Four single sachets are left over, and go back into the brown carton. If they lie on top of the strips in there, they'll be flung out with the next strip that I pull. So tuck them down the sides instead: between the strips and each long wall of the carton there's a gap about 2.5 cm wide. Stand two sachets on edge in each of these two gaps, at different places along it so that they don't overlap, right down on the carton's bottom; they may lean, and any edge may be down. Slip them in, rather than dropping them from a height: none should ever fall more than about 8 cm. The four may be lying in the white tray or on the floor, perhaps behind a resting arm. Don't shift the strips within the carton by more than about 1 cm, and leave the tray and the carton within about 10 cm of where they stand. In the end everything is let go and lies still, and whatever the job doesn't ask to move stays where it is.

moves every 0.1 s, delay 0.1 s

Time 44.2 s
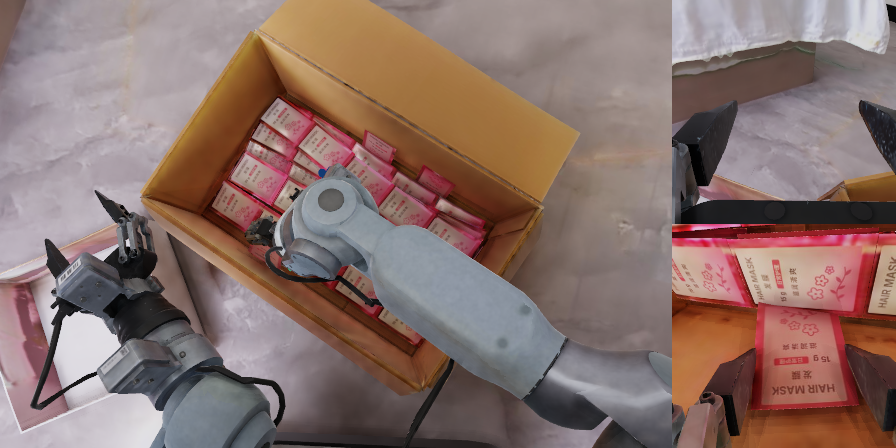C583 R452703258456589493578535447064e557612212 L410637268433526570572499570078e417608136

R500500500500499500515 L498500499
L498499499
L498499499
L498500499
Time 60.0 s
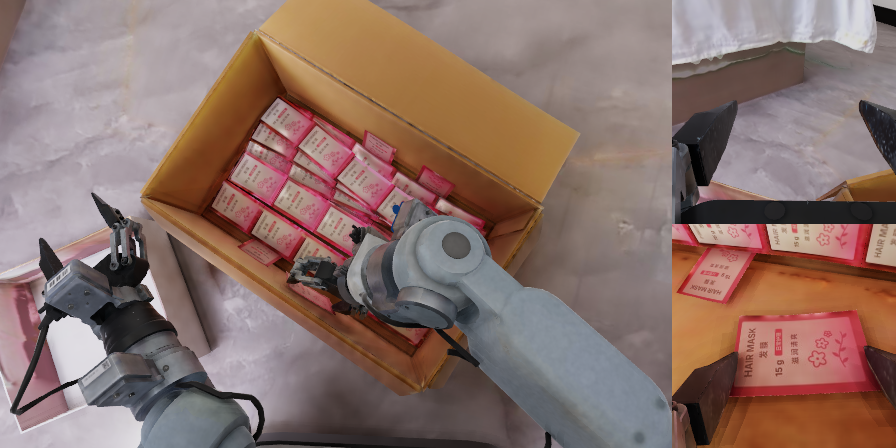C583 R472691242447583485576539449081e576615191 L409637268438525574576498565078e414604133

R500529501495500489500e485497527
R503526503501500493500
R504523500506502494500
R502518499509503493500
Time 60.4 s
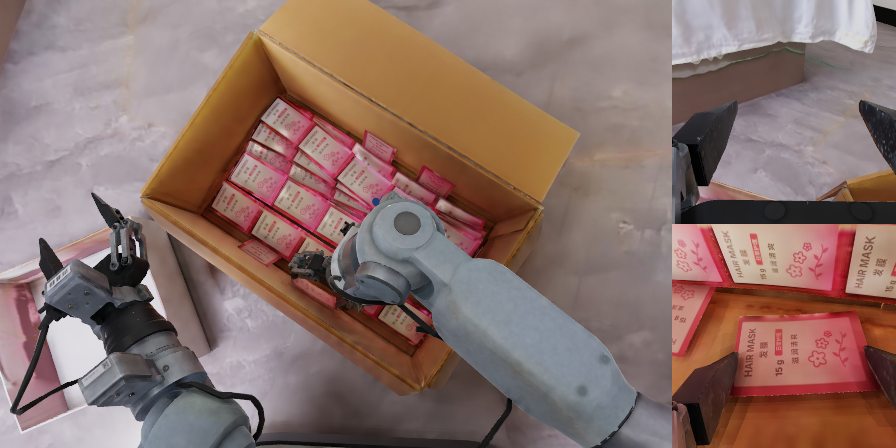C583 R473704244460590484580526446081e570615198 L409637268438525574576498565078e414604133

R499508495505502497520
R497501496501500500520e503499501
R500499501500500500515e503498505
R502500503501500499505
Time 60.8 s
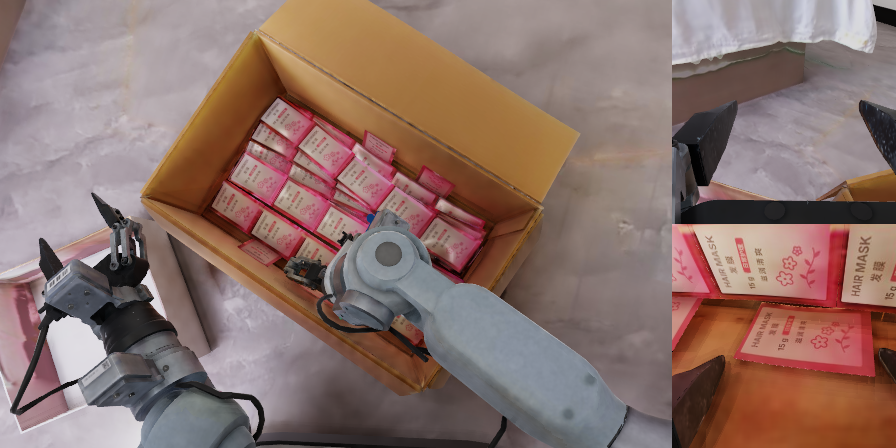C583 R472705242462592488580526446101e570616197 L409637268438525574576498565078e414604133

R503501503
R503501502
R502500502
R502500502
R503500502
R503500502
R502500502
R502500502
R502500502
R502500502
R502500502
R502500502
hold
